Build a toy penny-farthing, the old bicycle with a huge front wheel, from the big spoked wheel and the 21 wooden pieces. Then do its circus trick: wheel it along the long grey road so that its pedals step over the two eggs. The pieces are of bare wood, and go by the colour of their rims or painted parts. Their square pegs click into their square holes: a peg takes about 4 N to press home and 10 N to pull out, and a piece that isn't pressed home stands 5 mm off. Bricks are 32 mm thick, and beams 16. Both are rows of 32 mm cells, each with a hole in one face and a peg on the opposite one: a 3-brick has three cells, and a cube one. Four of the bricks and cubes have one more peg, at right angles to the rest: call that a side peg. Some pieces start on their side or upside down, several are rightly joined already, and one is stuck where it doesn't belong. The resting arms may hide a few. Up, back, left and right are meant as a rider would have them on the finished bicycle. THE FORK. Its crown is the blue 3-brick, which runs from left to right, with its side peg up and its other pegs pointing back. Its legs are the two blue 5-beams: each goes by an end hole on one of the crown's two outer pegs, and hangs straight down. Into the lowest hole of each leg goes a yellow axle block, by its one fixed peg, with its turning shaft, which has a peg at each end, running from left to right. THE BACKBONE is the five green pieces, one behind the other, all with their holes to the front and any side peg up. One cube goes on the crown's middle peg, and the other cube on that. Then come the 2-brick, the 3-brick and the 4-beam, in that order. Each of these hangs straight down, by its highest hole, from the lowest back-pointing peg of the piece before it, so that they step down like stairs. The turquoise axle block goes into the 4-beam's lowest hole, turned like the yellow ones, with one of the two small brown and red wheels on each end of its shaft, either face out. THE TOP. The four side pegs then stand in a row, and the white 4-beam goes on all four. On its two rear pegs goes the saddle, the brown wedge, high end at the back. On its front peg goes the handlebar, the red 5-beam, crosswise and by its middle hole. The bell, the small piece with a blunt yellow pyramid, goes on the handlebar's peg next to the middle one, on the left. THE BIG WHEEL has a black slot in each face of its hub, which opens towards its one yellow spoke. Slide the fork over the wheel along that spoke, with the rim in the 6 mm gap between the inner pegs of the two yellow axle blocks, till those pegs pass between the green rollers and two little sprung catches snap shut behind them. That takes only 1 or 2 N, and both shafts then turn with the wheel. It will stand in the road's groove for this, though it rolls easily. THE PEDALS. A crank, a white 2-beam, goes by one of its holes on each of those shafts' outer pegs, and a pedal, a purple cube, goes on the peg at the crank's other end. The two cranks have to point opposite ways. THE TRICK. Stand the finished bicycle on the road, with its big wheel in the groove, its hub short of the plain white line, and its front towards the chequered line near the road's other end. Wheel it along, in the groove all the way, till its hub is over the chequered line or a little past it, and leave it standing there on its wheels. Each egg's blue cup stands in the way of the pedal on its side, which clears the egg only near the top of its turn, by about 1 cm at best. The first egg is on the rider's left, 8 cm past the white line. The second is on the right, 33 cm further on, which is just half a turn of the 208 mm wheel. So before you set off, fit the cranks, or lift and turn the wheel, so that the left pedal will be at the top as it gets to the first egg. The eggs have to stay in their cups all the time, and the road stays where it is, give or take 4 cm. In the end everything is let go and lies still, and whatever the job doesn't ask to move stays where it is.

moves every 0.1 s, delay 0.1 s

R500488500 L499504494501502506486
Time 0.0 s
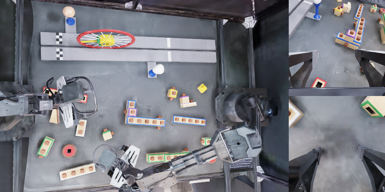C574 R529717206476596516552499586064 L508683261586550508478522595064

R500476500 L497507489502504512486
R515460503499499499500 L497509481507510518492
R526444505498497499500 L497508476510515522500
R540437508496496500500 L497508476515520521500
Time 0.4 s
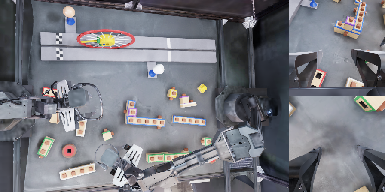C574 R534714208481597517551495586064 L506687256576565505482513598050

R550441511495495499500 L496507477518523519500
R555447512494495500500 L496506479520526516500
R557450512494495501500 L497504481520528513500
R557451513494496504500 L497504483519529512500
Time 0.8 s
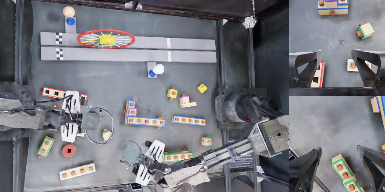C574 R552698212485598511546497589064 L503692248558582501512490599050

R557454513493496505500 L497503483518529512500
R558456513492495506500 L496504483518529513500
R558457513492495507500 L497503483517529513500
R558458513491495510500 L497503483517530513500
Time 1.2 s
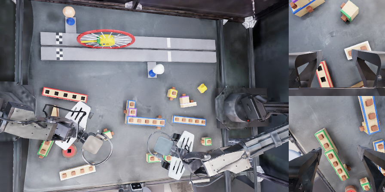C574 R573684217481598503542506591064 L501696242542591502551474582050

R557459513491495512500 L496503484516530513500
R556463513490496515500 L495503484516530513500
R555465512489496516500 L495503484515530513500
R549471510490496516500 L495503484515530513500
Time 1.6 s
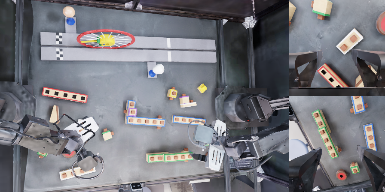C574 R593670223467594490535522591064 L498699237526596507583474549050

R542476508491495516500 L494503485514530514500
R532482507493496514500 L494504486513529515500
R524485505494497512500 L495504486512528514500
R513493502497498506500 L496505488511524512500
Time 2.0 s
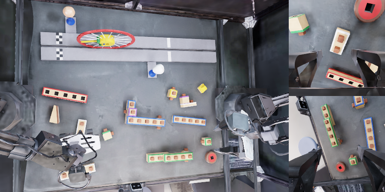C574 R607662227453586479527537589064 L495701232513598516598485514050

R504497500 L496505490509521511500
L499508495505513506500
R498500499 L501511499502506503500
R498500499 L503507500
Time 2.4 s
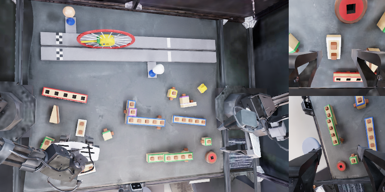C574 R610660228448582475524542588064 L493706229503597525599501485050

R498501498 L502502501
R498500499 L501498502
R498500499 L501497502
R498499499 L501497502
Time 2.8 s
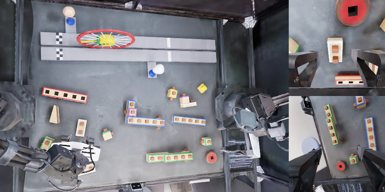C574 R610661228449582475524541588064 L493708229503597525599501484050

R499498499 L501497502
L501498501
R499498500 L501498501
R499498500 L500498500
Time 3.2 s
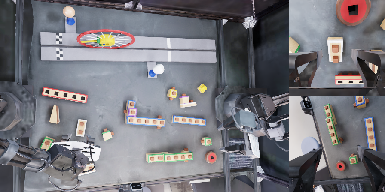C574 R610661227449582475523541588064 L494708229503597525599501484050

R499498500 L500498500
hold
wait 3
L501510503
L502520505501499499500
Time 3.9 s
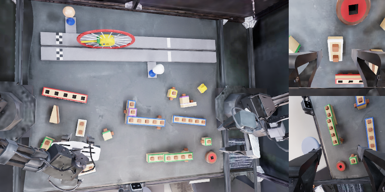C574 R610660227449582475523541588064 L494707229503597525599501484050

L502525507
L501526507
L501518505
L500510503
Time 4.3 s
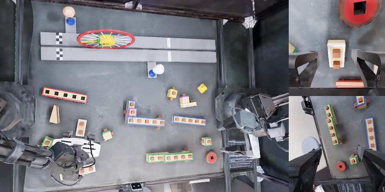C574 R610660227449582475523541588064 L495714231505597525599499484050

L499505502
L498504501
L498503501500499501460
L498503501500499501460
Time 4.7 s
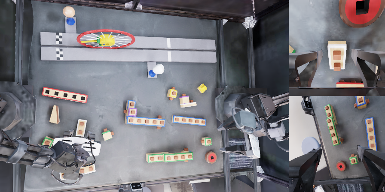C574 R610660227449582475523541588064 L495715232505597525599499484043

L499503501501500501464
L499503501501500500470
L499502501500500500470
L499502501500500501470
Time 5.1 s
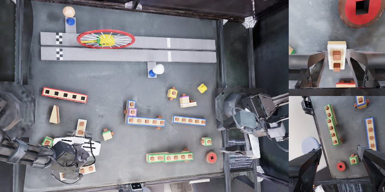C574 R610660227449582475523541588064 L495715232505597525599499484030

L499502500
L499502500
L499502501
L499502501
L499502501
L499502501
L499502501
L499502501
L499502501
L499502501
L499502501
L499502501
L499502501
L499502501
L499502501
L499502501
L499491501
L499479501
L516465495498506498490
L535455487495513495490
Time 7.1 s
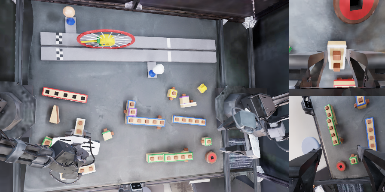C574 R610660227449582475523541588064 L493714233502596527599502485030

L552460482494519494490
L562467480495523494490
L568478479497525495490
L569486478498526497490
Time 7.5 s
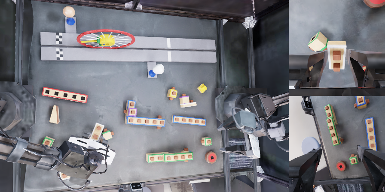C574 R610660227449582475523541588064 L511701228513597520591496459030

L570495478500526498490
L570500478501527498490
L565509479502527498490
L561515481502526499490
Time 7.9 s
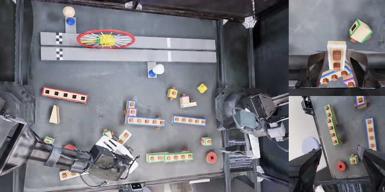C574 R610660227449582475523541588064 L534703222518597516572498431030

L548520484502520500490
L538522488501515499490
L523519492500509498490
L513515494499504498490
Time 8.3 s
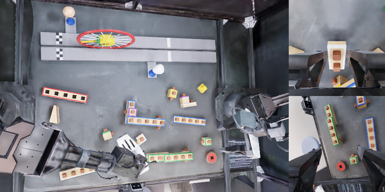C574 R610660227449582475523541588064 L548713219519597514553502416030

L508504495499502497490
L507500497
L504500497
L503499497
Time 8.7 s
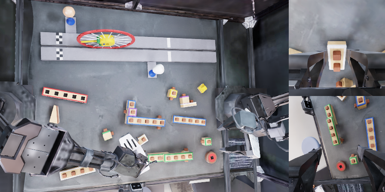C574 R610660227449582475523541588064 L550715218521597514552501414030

L503499497
L502500498
L503499497
L502500498
L502500498
L502500498
L502500498
L502500497
L502500498
L502500497
L502500497
L502500497
L502499497499500500514
L502499497499500500513
L502499498500500500510
L504493498
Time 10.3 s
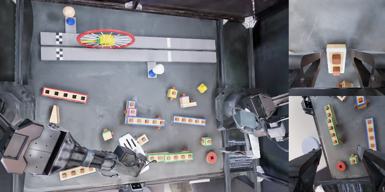C574 R610660227449582475523541588064 L550717218520597514552501414041

L501480496
L498469495499500498500
L496459497495487497506
L497452500490475496506
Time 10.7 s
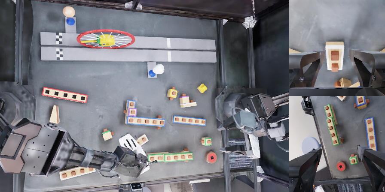C574 R610660227449582475523541588064 L549713219519597514554501416043

L498458504488467496500
L500465509487464496500
L501470511487462496500
L502470511486462496500
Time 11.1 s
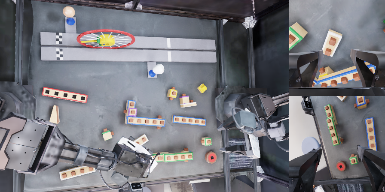C574 R610660227449582475523541588064 L548703220518598509583490445047

L502470510486462497500
L502470510486463497500
L502472511487463498500
L502472511487463499500
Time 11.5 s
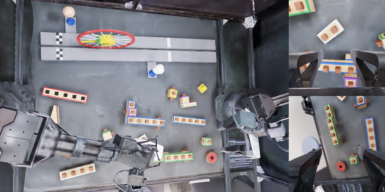C574 R610660227449582475523541588064 L547697225516599503598484491047

L501476513487462500500
L502478514488462500500
L502482516488462501500
L502484517489462503500
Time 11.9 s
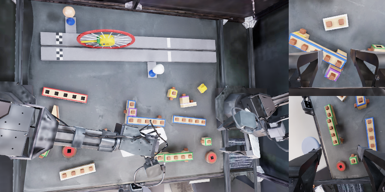C574 R610660227449582475523541588064 L547692230514599497591489540047

L501487518489462504500
L501488518489463504500
L501490518490463504500
L501491519490462505500
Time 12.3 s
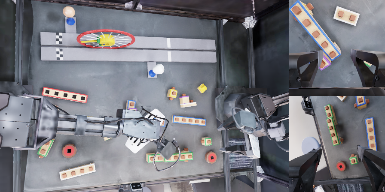C574 R610660227449582475523541588064 L546691237510599490562501579047

L502492519490462506500
L502493519490462507500
R492503503506496498484 L501496519491463508500
R484507506511492496484 L500498518491463509500
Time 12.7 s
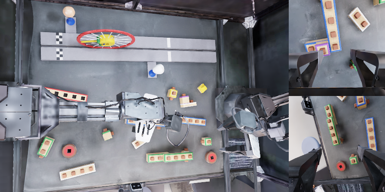C574 R609660227449583475522540589060 L545689244508598483517515597047

R472513512517485492492 L501501517491464510500
R463516516521481490500 L501502516491464510500
R458519518521477488500 L501506514491465512500
R456520518520473487500 L501509513491465513500
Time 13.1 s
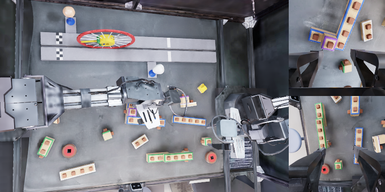C574 R599666231461591485504518598049 L545691250505597475469525592047

R455520519517470487500 L501512512491465514500
R455519520515469488500 L501513512491465515500
R455518520512468490500 L502512512492466516500
R455518520510467490500 L501513511492466517500
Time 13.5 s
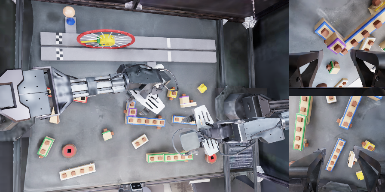C574 R582674237480598495465497594049 L544696255500594466428523565047

R455518519507466491500 L501514511492467517500
R455517519506466492500 L501514510492469517500
R455515518504465494500 L501513508493473515500
R455514517503465495500 L501512506494476513500
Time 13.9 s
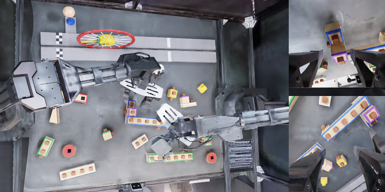C574 R565683243493600499426495567049 L544702259496589455404509528047

R457514517502466496500 L500513499496485508500
R458512517501467498500 L500515494498492505500
R463512516500471499500 L499511493499497502500
R469511514500475499500 L498505494
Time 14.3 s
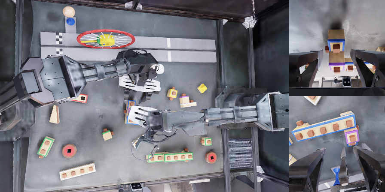C574 R549691248499600501404499528049 L544707260496587451400501510047

R481511508500485500500 L498501495
R491510503500493501500 L498500496
R497502501 L498500496
R500496500 L498500496
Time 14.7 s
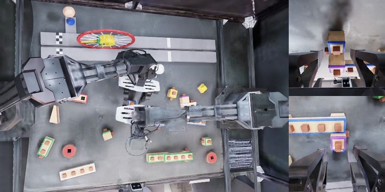C574 R543698251501600501400501510049 L544708260496587451400501509047

R502492500 L499499496
R503492500 L499499497
R503491500
R503492499
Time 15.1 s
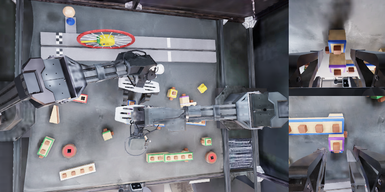C574 R542699251500600501400500509049 L544708259496587450400500509047

R502492500
R501492500
R500494500
R500497500
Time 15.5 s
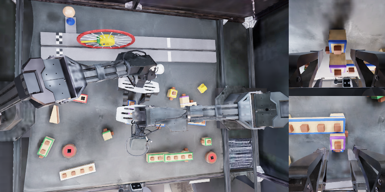C574 R543697251500600501400500509049 L544708259496587450400500509047

hold
hold
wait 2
R501510499 L501507496
R501520499 L501516491
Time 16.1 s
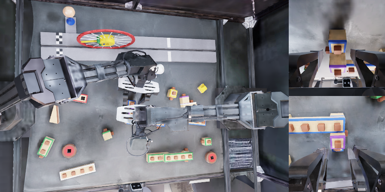C574 R543697251500600501400500509049 L544708259496587450400500509047

R501524499499500500500 L501521488
R501526499 L499524486
R501520500 L499518491
R501516500 L499512496
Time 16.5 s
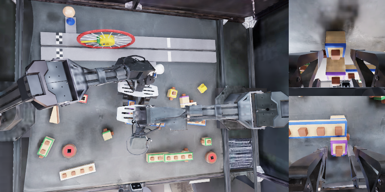C574 R543702250498600500400498509049 L544713255497587451400501508047

R501512500 L499507499
R501510500 L498507499
R502510500 L498507499
R501510500 L498507499
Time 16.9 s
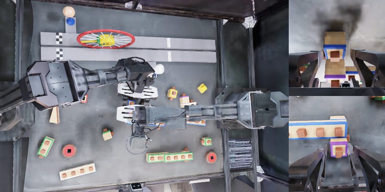C574 R543703250498600500400498510049 L544714255497587451400501508047

R501508500500500499460 L499504499500501501460
R501505500500500499460 L500503500500501500460
R500502500500500500466 L500501500500500500467
R500501500500500500471 L501500501500500500470
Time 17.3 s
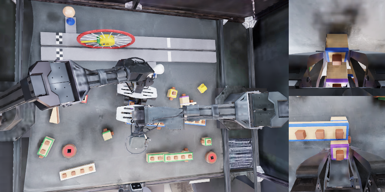C574 R544705250499600500400499510030 L544715255496587451400500509031

R500501500500500500471 L501500501500500500470
R500501500500500500471 L500501500500500500470
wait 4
L499504502501501501490
L496507504502501501490
R499498500 L495510506503502502490
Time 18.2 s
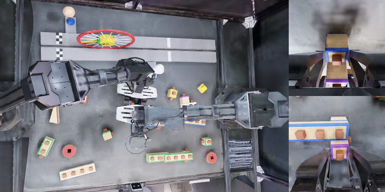C574 R543705250499600500400499510030 L544715255495587450400500509031

R498495501500500501490 L493513508504502502490
R497492501 L493513507504502502490
R496489501500500502490 L493512507504502502490
R494486501500500503490 L493512507504502502490
R493483501500500504490 L494512507504502502490
R493481501501500504490 L494512507504502502490
R491478501501500505490 L493512507503501502490
R491478501500500505490 L493512507503501502490
R492478501500500505490 L494512507503501502490
R492478501501500505490 L497505503501500501490
R492479501501500505490 L501498498498499500490
R491479501500500505490
R492479501500500505490
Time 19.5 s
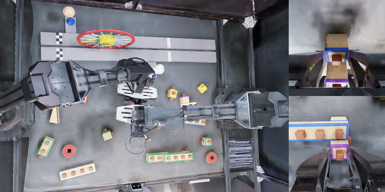C574 R544705250500600499400500510030 L544715255495587451400500510031

R492481501500500505490
R493482501501500505490
R494484501501500504490 L500502501
R495489500500500503490
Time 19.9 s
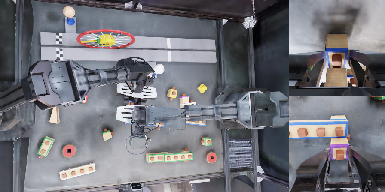C574 R542699251496600500401496510030 L543715255495586450400500510031

R504510499
R506515499500500496490
R506515499500500496490
R506514499500500496490
